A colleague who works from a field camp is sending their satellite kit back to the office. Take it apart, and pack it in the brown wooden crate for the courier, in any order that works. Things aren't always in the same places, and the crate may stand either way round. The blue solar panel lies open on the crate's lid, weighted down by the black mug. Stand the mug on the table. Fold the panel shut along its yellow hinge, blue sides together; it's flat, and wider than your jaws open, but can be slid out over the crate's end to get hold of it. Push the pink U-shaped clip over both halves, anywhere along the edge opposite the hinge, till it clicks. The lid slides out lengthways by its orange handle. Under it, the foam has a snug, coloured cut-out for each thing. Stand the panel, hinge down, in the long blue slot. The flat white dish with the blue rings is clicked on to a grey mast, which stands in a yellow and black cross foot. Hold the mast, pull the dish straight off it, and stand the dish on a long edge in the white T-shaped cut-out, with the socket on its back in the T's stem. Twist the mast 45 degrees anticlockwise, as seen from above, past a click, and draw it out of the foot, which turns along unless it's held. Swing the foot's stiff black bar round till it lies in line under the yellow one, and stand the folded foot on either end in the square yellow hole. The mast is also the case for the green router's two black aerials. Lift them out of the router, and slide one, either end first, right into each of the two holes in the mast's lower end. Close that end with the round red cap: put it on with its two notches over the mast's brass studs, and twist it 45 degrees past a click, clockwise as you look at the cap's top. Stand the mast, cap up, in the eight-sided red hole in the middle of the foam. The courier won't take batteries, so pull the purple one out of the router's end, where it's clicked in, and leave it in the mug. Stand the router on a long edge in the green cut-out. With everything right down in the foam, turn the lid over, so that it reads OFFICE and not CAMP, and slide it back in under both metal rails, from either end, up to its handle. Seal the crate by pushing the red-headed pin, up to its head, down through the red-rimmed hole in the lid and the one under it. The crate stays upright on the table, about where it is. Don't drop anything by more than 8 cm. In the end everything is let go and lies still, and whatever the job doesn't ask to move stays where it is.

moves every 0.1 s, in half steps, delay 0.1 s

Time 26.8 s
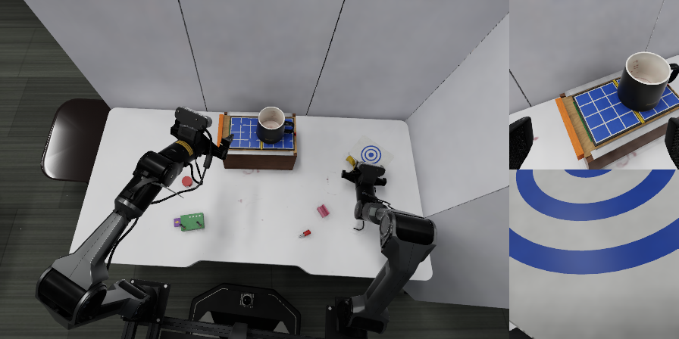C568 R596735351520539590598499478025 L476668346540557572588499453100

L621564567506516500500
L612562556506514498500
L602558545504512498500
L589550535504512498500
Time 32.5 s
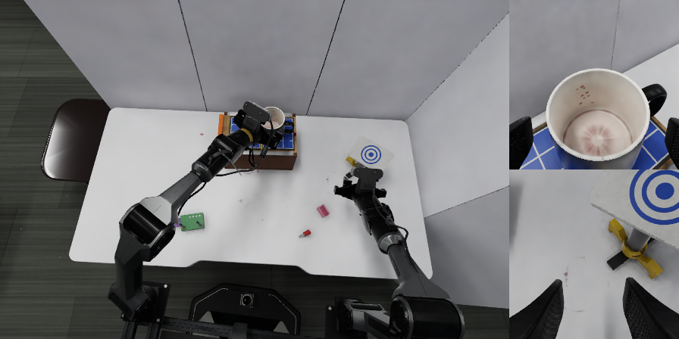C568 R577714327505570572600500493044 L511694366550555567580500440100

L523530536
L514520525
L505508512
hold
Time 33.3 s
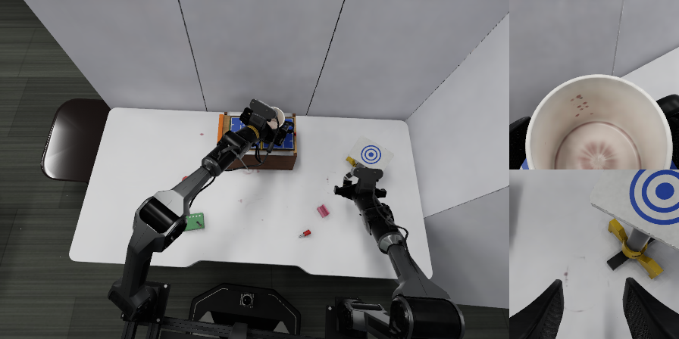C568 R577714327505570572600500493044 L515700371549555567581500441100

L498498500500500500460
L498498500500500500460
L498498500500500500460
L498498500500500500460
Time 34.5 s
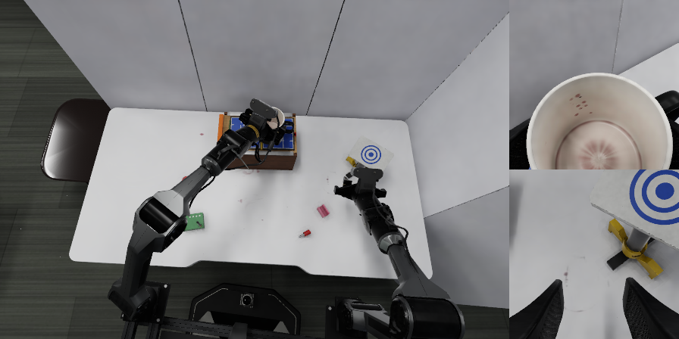C568 R577714327505570572600500493044 L513699369547560565581500441088

L406420497514484493490
L380416501519480493490
L359424494528480494490
L351434487532482496490
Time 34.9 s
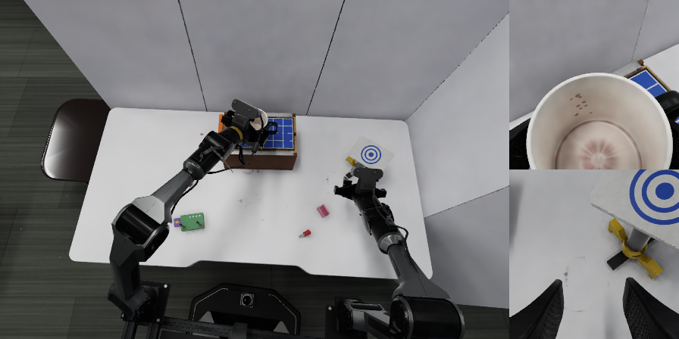C568 R577714327505570572600500493044 L497695367541560569585502448088

L348440477534486497490
L350444473536490497490
L353450467536494501490
L357454463536496503490
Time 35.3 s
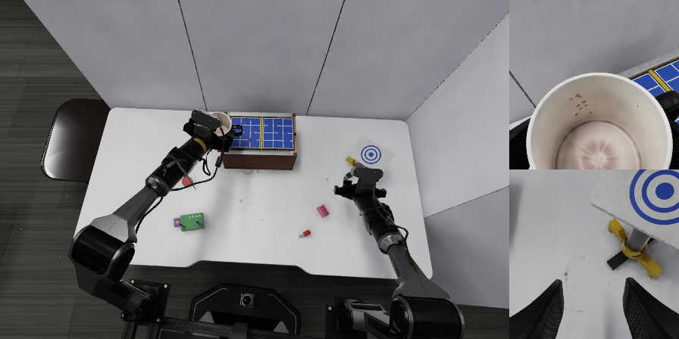C568 R577714327505570572600500493044 L470692361532554578590510457088

L362466456533498506490
L366478454529500506490
L374494451522500504490
L378508451516500505490
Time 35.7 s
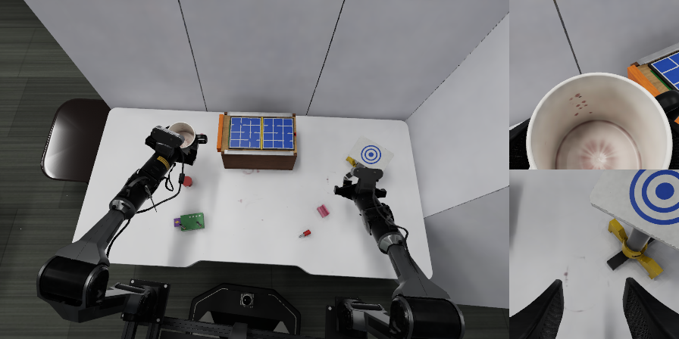C568 R577714327505570572600500493044 L440694351524546586590522463088

L382522453508496501490
L384530454504494498490
L385540458499490492490
L385546462495486486490
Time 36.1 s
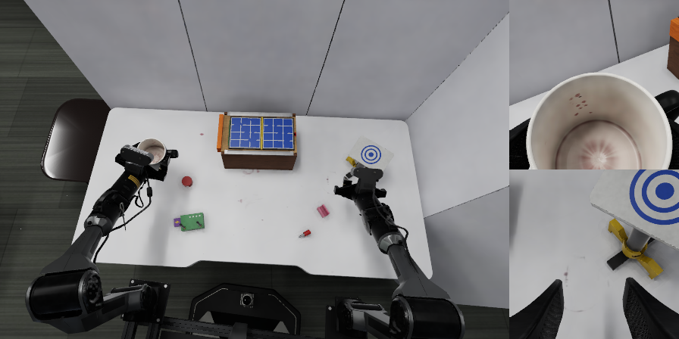C568 R577714327505570572600500493044 L420701343518548586592523468088

L385552464493482481490
L385562466490478477490
L397566468490478477490
L408566471492478477490
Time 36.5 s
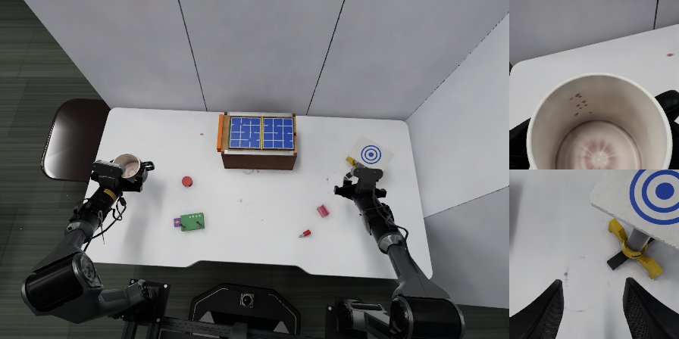C568 R577714327505570572600500493044 L399713336510553584597514480088

L432562479496482478490
L449560486501486480490
L471554494505492488490
L484546501508496493490
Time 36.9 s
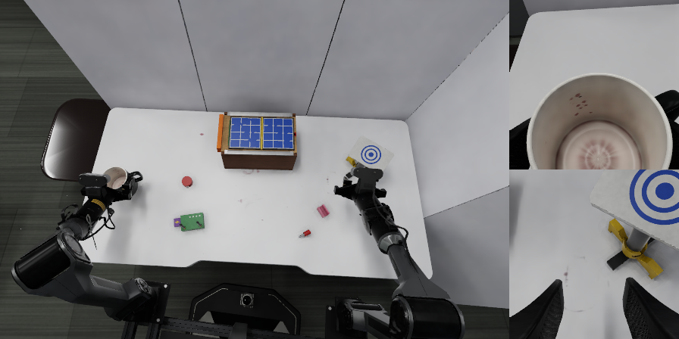C568 R577714327505570572600500493044 L386728330506559581600501492088

L494534506510498497490
L499524510510500497490
L499506510512500497490
L500504506506500498490
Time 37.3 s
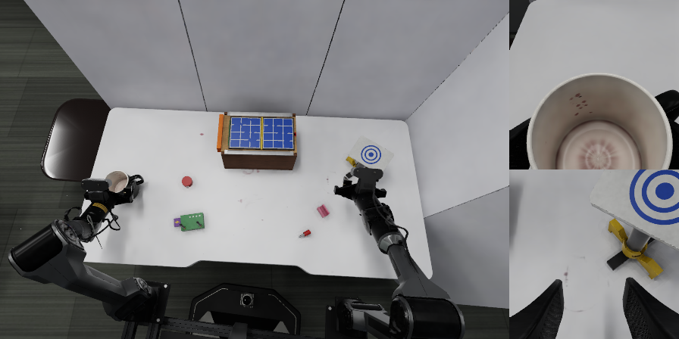C568 R577714327505570572600500493044 L385732331506556583600501492088

L500504502
L500504500
L500504500
L500504500
L500504500
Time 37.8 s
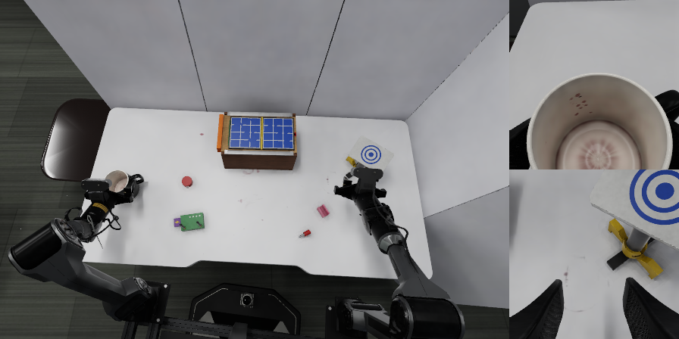C568 R577714327505570572600500493044 L385732331506556583600501492088

L500504500
hold
hold
L502504500
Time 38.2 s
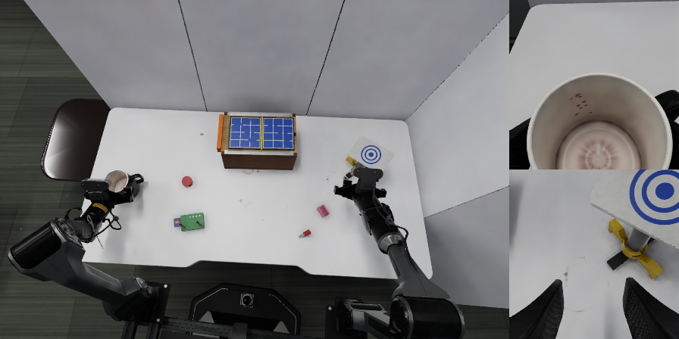C568 R577714327505570572600500493044 L385732331506555583600500492088

hold
L502504498
L502504498
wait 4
L500502498500500500514
L500502498500500500512
L500502500500500500510
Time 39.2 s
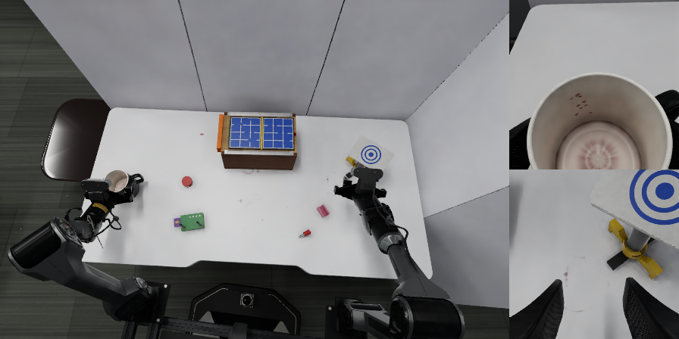C568 R577714327505570572600500493044 L385733331506555583600500492093

hold
L500494500
L500494500
L499478484
L498460468
L499442456
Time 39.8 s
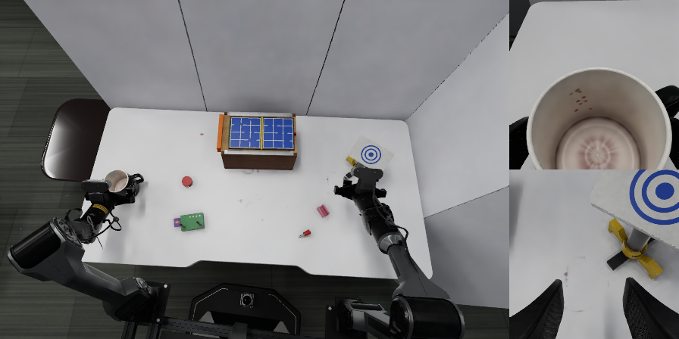C568 R577714327505570572600500493044 L385732330506555583600500493099

L504434450500504500500
L519438464498510502500
L533446482496516506500
L555456514497524512478
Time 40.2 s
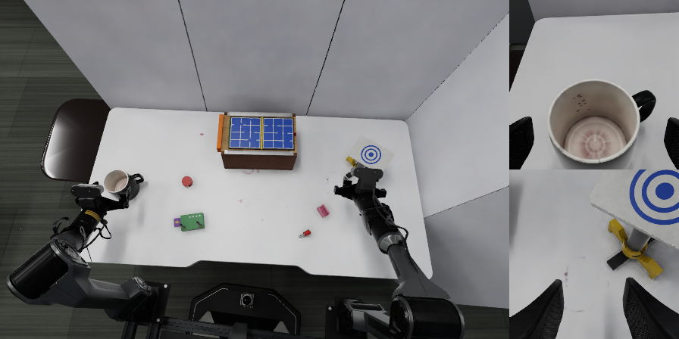C568 R577714327505570572600500493044 L387720323509554584599502488099

L569460541499528516478
L594460573503532520472
L607460592506532522481
L616458600505524520474
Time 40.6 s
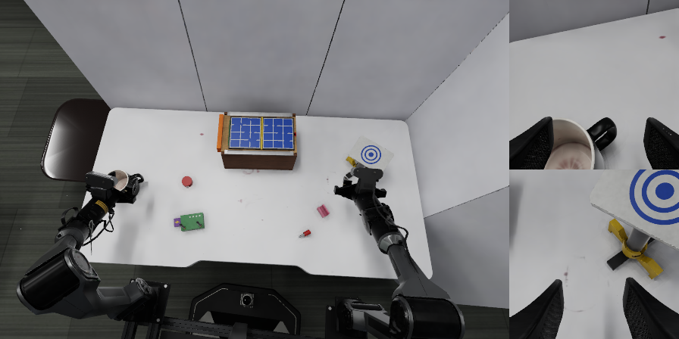C568 R577714327505570572600500493044 L402715333520555581594512469060

L616454604507516518482
L616452602505502514474
L616454602501494510481
L616456598492480503476
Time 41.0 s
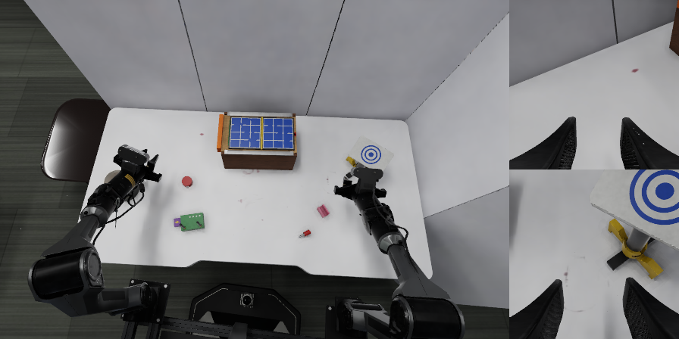C568 R577714327505570572600500493044 L421708348521554581590521463028

L617458596486470497483
L627466583477462488485
L634474570469458482493
L642492548462460479500
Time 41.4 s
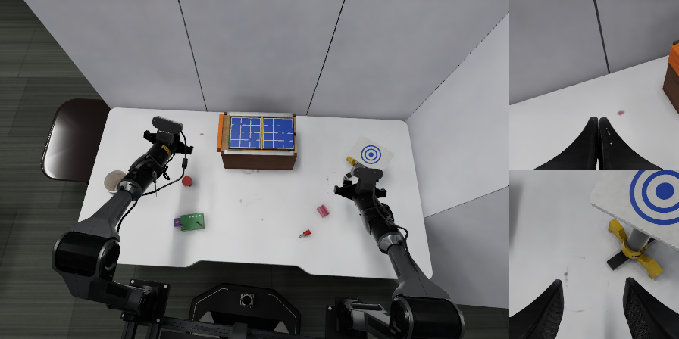C568 R577714327505570572600500493044 L442701364510560580595518475000

L649506529460464479500
L635522512463470483500
L620530501467474484500
L582544496477482490500
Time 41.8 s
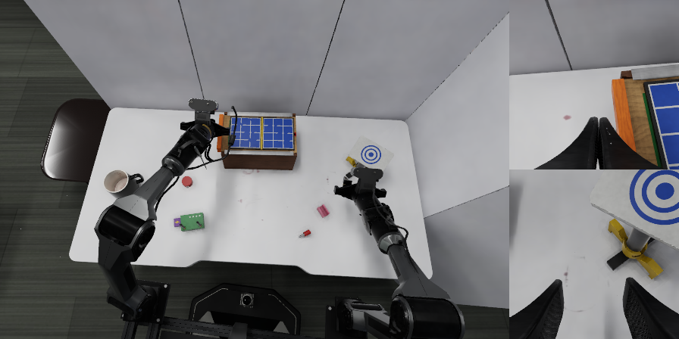C568 R577714327505570572600500493044 L467703371503574567599504491000

L550552496485488493500
L522534498494492496500
L508512501
L504494502
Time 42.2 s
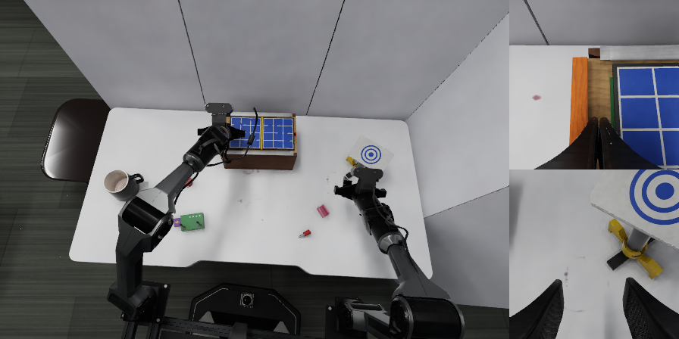C568 R577714327505570572600500493044 L475712370502580560600501496000

L504486504
L504486504
L504488502
L502492502
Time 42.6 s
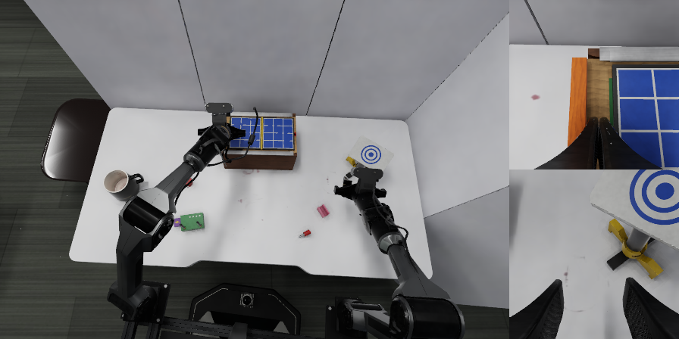C568 R577714327505570572600500493044 L475712370502580560600500497000

L500494500
L500494502
hold
hold
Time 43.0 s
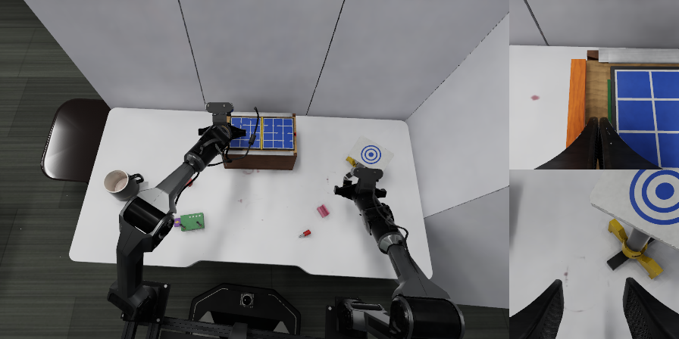C568 R577714327505570572600500493044 L475711370502580560600500498000

hold
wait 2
L500512498
L500522498
L500530498
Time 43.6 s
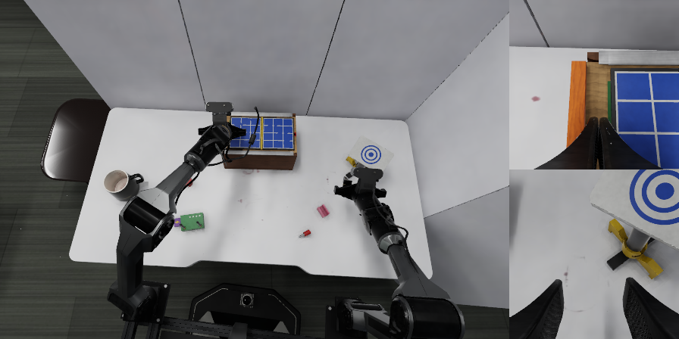C568 R577714327505570572600500493044 L475711370501580561600500498000

L502534498
L504536498
L504538498
L506528500
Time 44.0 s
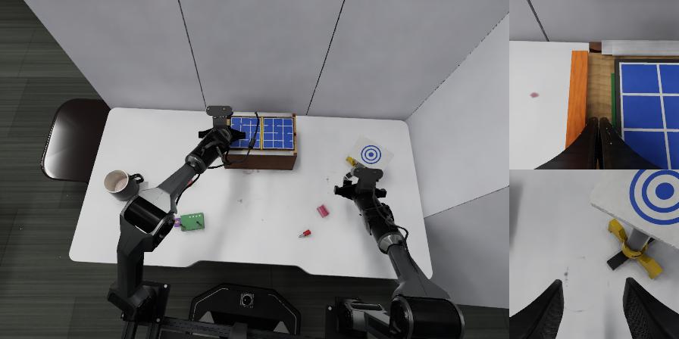C568 R577714327505570572600500493044 L475715370501580561600500499000

L508516499
L512506499
L516504499
L522504500
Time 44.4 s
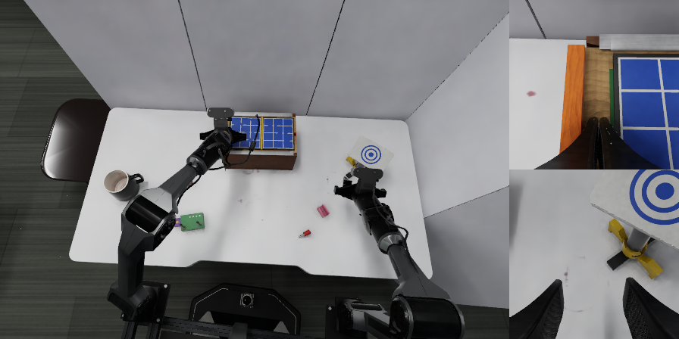C568 R577714327505570572600500493044 L476717369501579561600500498000

L524504500
L530502498
L536502497
L544504495
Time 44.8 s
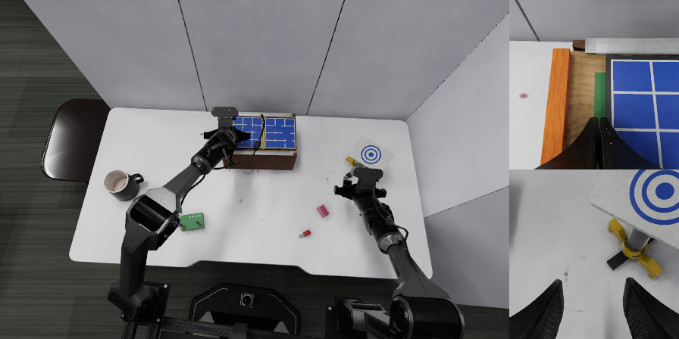C568 R577714327505570572600500493044 L479716370501579561600500498000

L546506495
L546506495
L544506495
L542508495
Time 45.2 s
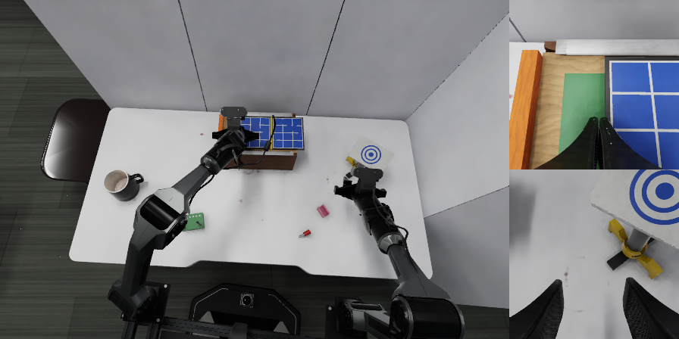C568 R577714327505570572600500493044 L487716370501579561600500498000

L540508495
L536508493
L530508494
L520504495
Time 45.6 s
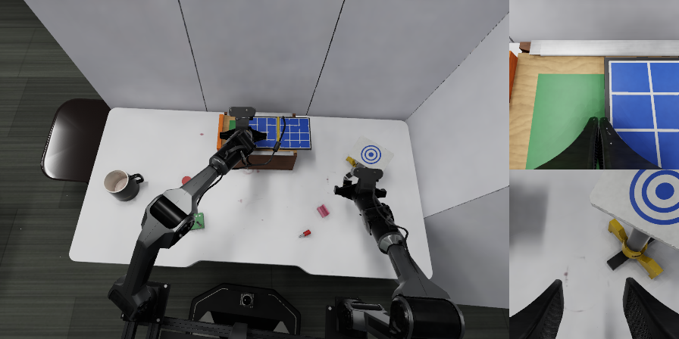C568 R577714327505570572600500493044 L492716370501579561600500498000

L510498495
L496486498
L486474499
L460460503496502498514
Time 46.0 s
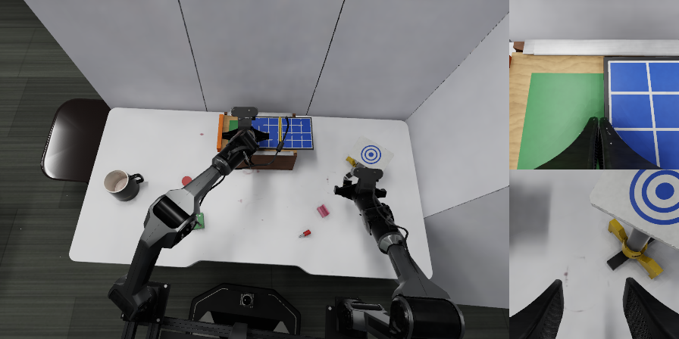C568 R577714327505570572600500493044 L493715369501579561600501498000

L436446507496500498508
L413448511496500498516
L400460509494500500512
L406482507494500500512
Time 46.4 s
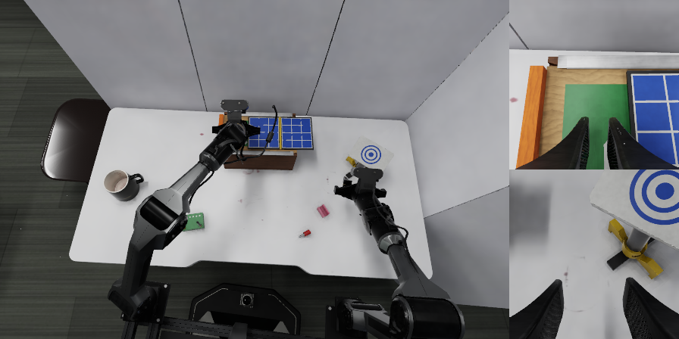C568 R577714327505570572600500493044 L484707370501580560600500498016

L416494506496502500506
L446516504
L472532504
L488526505
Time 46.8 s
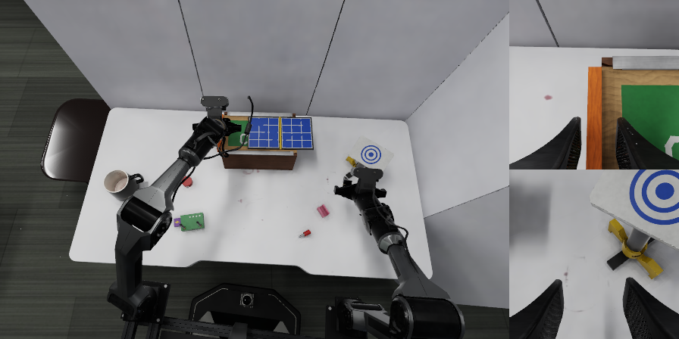C568 R577714327505570572600500493044 L471708371500582557600501498025

L498512504
L498500504
L496500504
L496500502
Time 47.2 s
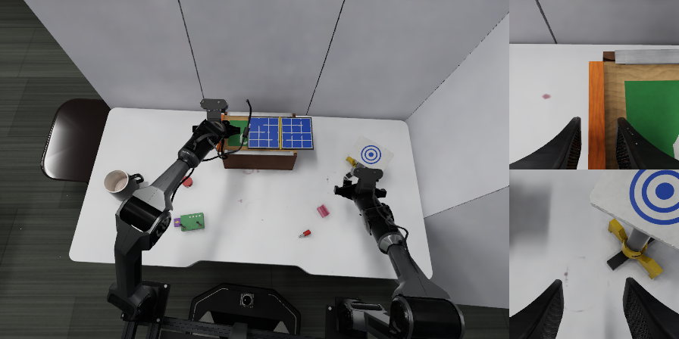C568 R577714327505570572600500493044 L471710371501582557600501497025

L496500502
L496498502
L498496502
L496496502
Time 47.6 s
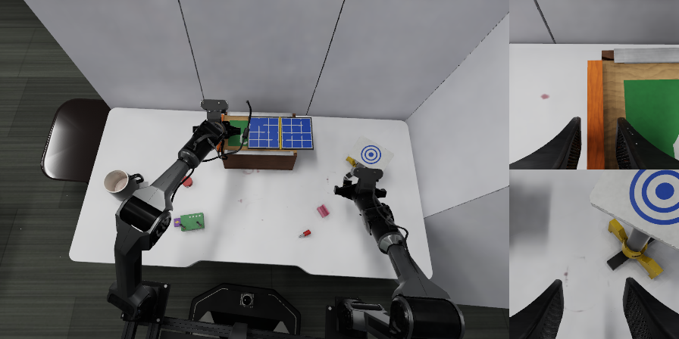C568 R577714327505570572600500493044 L471710371502582557600501496025

L498496500
L498498500
hold
hold
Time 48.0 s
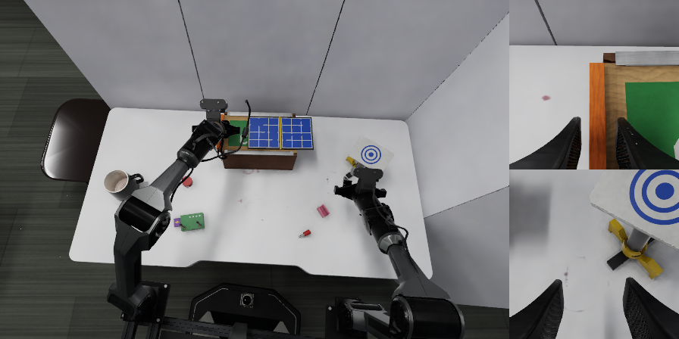C568 R577714327505570572600500493044 L471710371502582558600500497025

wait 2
R459498521510508525500
R419496542520516551500
R396494556525524570496
R396496558526528576500
R406494555524532578495
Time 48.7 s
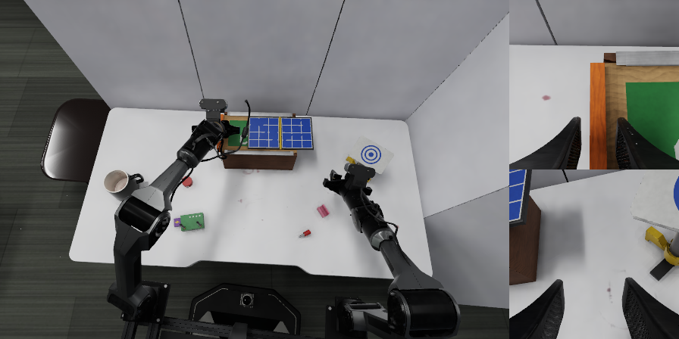C568 R565713333494562578596526486042 L471710371502582558600500497025

R416492550524534578500
R427492546522538577500
R437492541522540575500
R450496534521544573500
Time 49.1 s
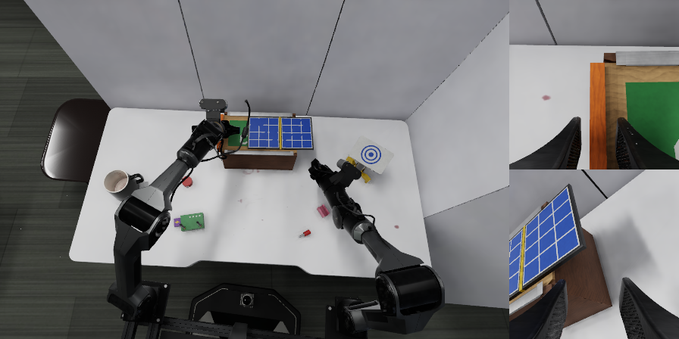C568 R551711340486547587572565476038 L471710371502582558600500497025

R462498527521546573500
R477504518521548569500
R487506513523550564500
R499510508522548555500
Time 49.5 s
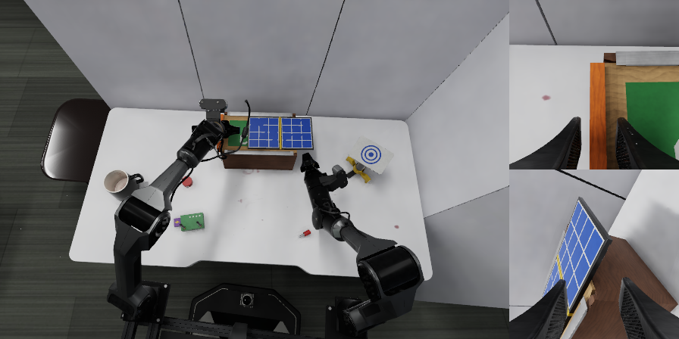C568 R544711344494533594533590471038 L471710371502582558600500497025

R509512507522546547500
R515514519518536533500
R516514533514526521500
R512512525509514509500
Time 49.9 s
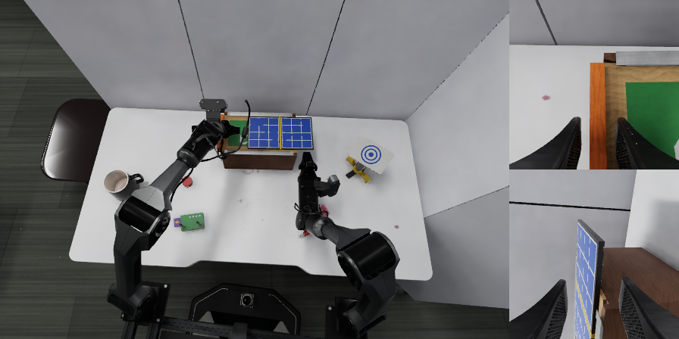C568 R544713346509523597503597477038 L471710371502582558600500497025

R507508514504506504500
R508506503
R508506501
R508506501
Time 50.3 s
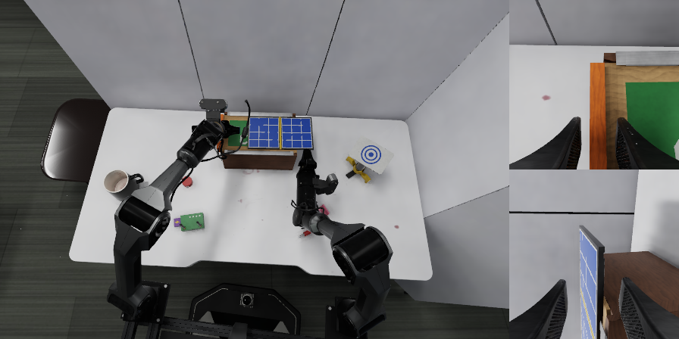C568 R544714348512521597499598479038 L471710371502582558600500497025

R508506501
R506506502
R504504500
hold
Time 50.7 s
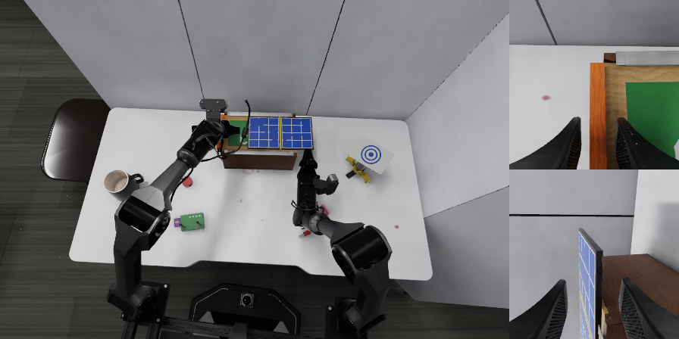C568 R545714348513520597499598480038 L471710371502582558600500497025

hold
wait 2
R501504514500500500494
R502508528500500500494
R503508540
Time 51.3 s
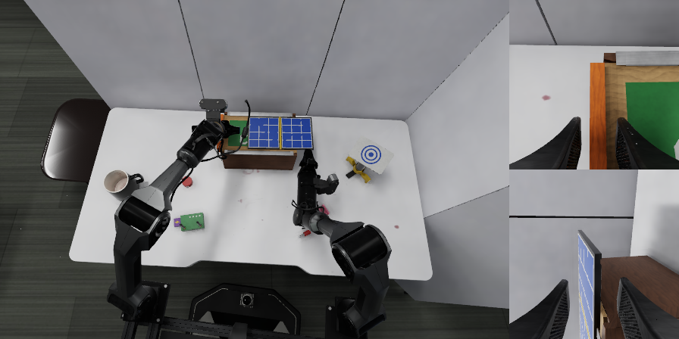C568 R546715350514520597499598480032 L471710371502582558600500497025

R501508544
R501510544
R499512542
R498508528
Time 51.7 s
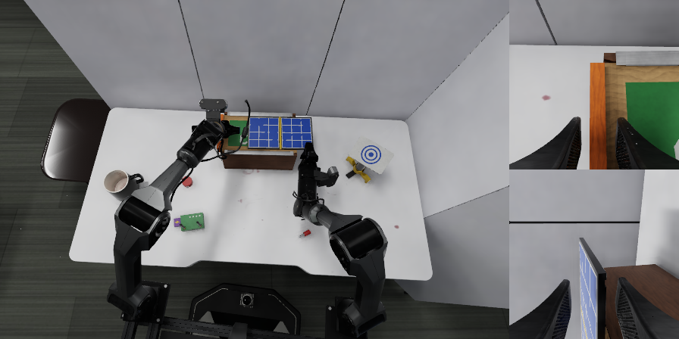C568 R547716356514519597499598481032 L471710371502582558600500497025

R495504512
R494496504496498496490
R494488500496498498490
R492480501496498498484
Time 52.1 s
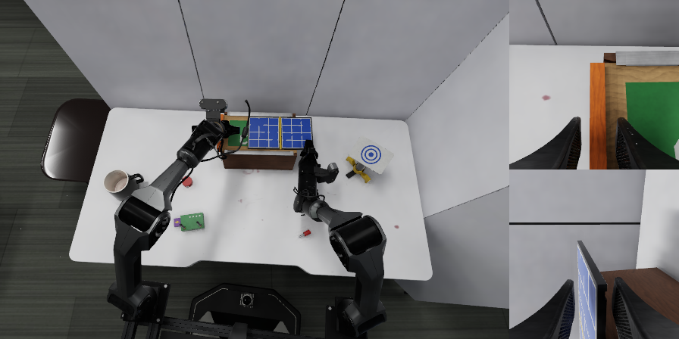C568 R547716359514519597499598480025 L471710371502582558600500497025

R494472498498498500488
R494466498500498500483
R492460499502498502488
R492472499500498500493
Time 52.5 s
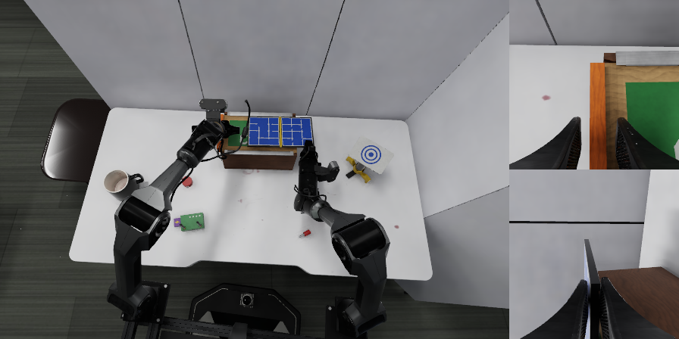C568 R547713359514519597500598481007 L471710371502582558600500497025

R494494496496500500494
R496492498498500502494
R496492498498500502494
R496492498
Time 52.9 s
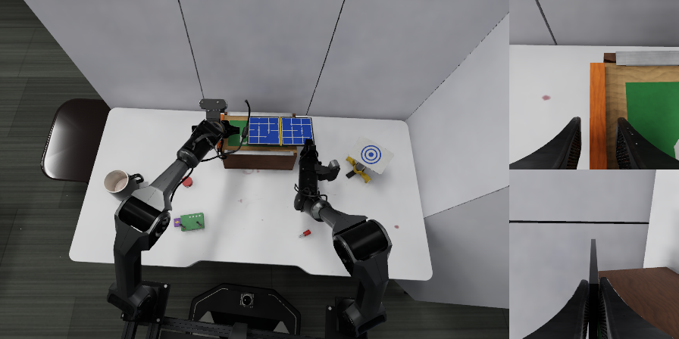C568 R547712359514519597500598480006 L471710371502582558600500497025

R494492498
R496494498
R496494500
R496494500
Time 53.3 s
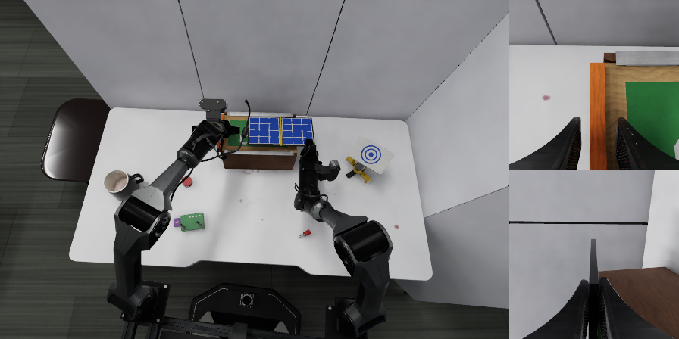C568 R547711359514521597500598479006 L471710371502582558600500497025

R496496500
R498496500
R498496500
R498496500
R498496500
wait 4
R506480502500496476494
R514464503500490452494
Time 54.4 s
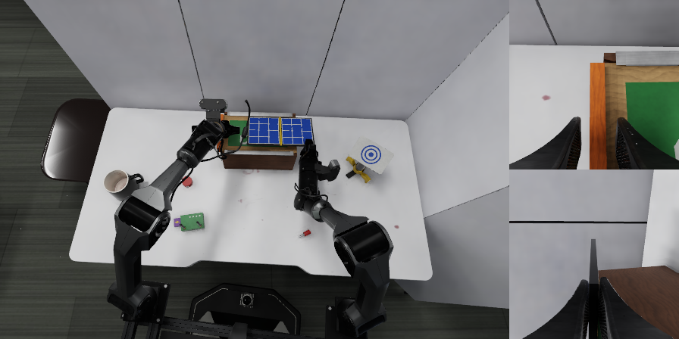C568 R546711359514521597501598479006 L471710371502582558600500497025

R517450507501488434494
R517448507500488424494
R515452509500488422494
R513450509500488422494
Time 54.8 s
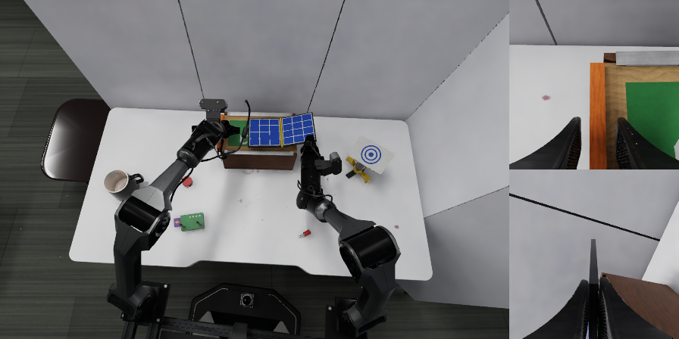C568 R547702359512516598538590481006 L471710371502582558600500497025

R505450510502490422494
R499454510502490422494
R493460509502490422494
R486464507500490422494
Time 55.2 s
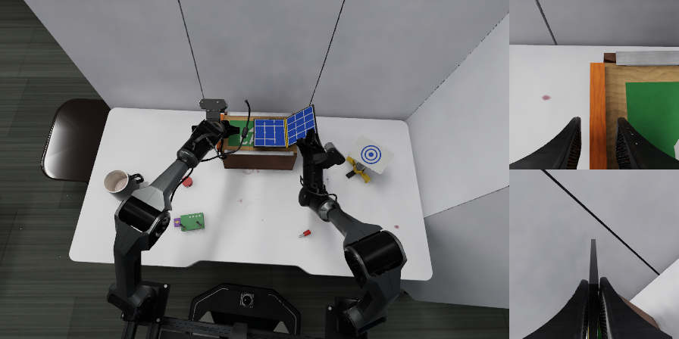C568 R546695360510511599569571485006 L471710371502582558600500497025

R482470505500490420494
R478476506500490420494
R474484504498490420494
R472490504498490420494
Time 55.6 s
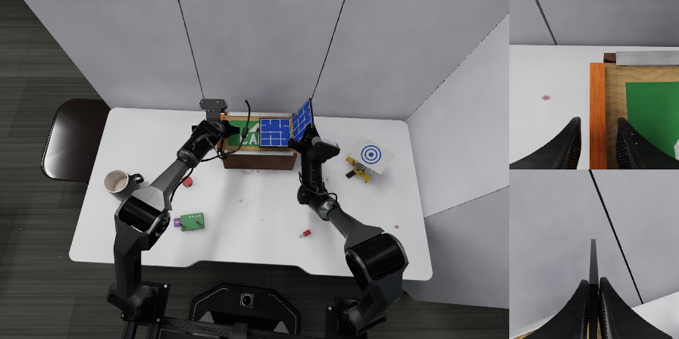C568 R542689361507507600592537491006 L471710371502582558600500497025

R472498502498490420494
R472504502498492420494
R470512502498492420494
R470518502500492420494
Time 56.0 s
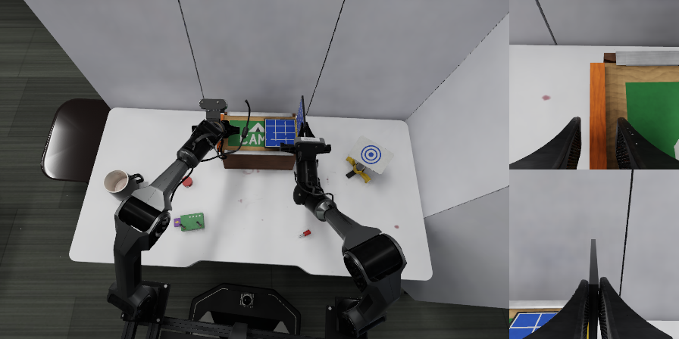C568 R537687361503505600600497498006 L471710371502582558600500497025

R472526500500492420494
R474532500500492420494
R478538500500494420494
R480544499502494420494
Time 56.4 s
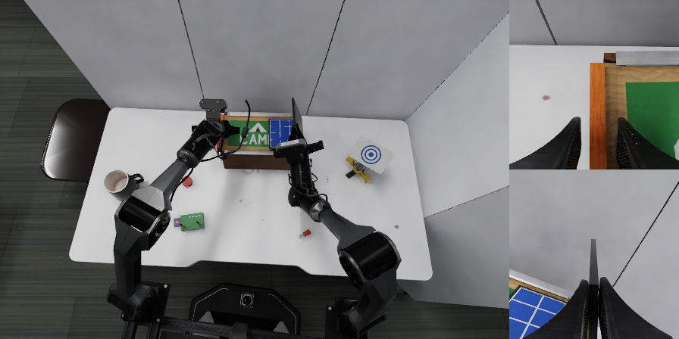C568 R530690361497505600590457504006 L471710371502582558600500497025

R482550499502494418494
R484556497502494418494
R484560495502496418494
R484562495502496420494
